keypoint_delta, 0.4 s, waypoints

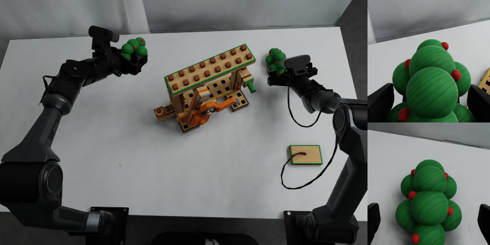R 292 816 527, -18 50 85, 98 -1 21, 99. L -200 636 471, 48 59 65, 86 -19 -46, 73. Camera 869, -7 93 37, 100 8 0

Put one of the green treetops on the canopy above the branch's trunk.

R500500500496500499505500501 L585430471491527442593497441
